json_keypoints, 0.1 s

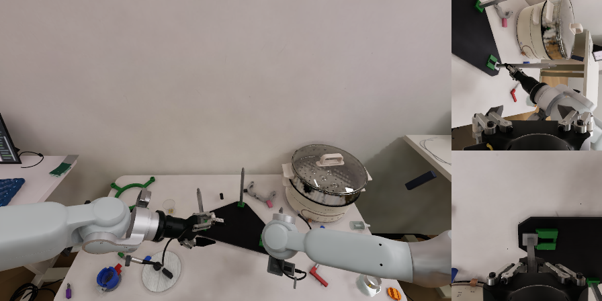R 508 -179 63, 49 -14 -86, 28 96 0, 12. L 397 11 283, 18 -83 -53, 11 -52 85, 90. Camera 100 -9 833, 76 2 -65, 2 -100 -1
{"right": {"points": [449.0, -162.0, 166.6, 503.3, -194.4, 63.3, 512.1, -163.8, 63.2]}, "left": {"points": [375.3, 110.1, 346.8, 403.2, -17.8, 329.9, 391.3, 39.1, 236.7]}}

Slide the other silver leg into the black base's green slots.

{"right": {"points": [447.8, -157.2, 165.6, 504.2, -181.9, 62.2, 509.4, -162.6, 62.3]}, "left": {"points": [375.3, 110.0, 346.9, 403.2, -17.9, 329.9, 391.3, 39.1, 236.8]}}
